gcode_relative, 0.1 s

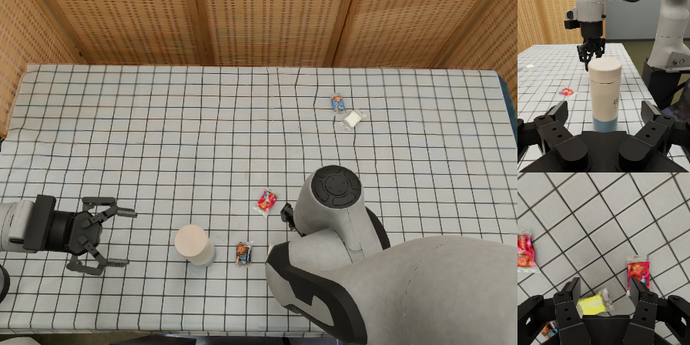R 328 -96 67, 0 0 -100, -50 -86 0, 56. L 274 259 167, 3 -95 -31, -100 -3 0, 85. Camera 157 -1 863, 36 3 -93, 7 -100 0

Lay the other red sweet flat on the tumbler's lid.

T1 G91 G1 X9.6 Y10.4 Z-0.3 A0.0 B-0.1 C-0.9 S56.4
